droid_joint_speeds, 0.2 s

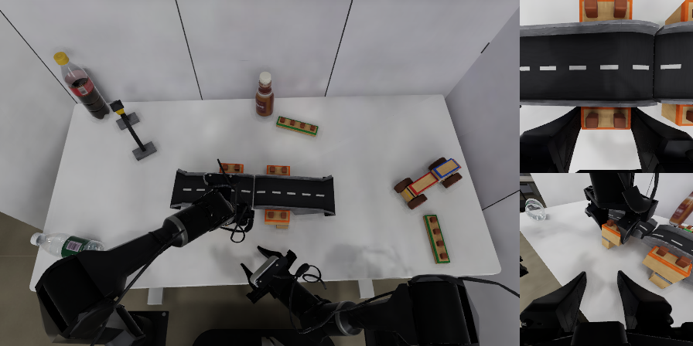R joints 87 98 -27 59 -48 -28, 152 25 49, 64 61 -47, 69 -72 2, 51. L joints -46 93 -61 18 50 -54, 267 91 56, 28 -2 -96, -8 -100 0, 63. Camera 2 13 852, 43 -1 -90, -2 -100 0

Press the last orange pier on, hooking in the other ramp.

[0.00, 0.00, 0.00, 0.00, 0.00, 0.00, 0.50, 0.00, 0.00, 0.00, 0.00, 0.00, 0.00, 0.49]
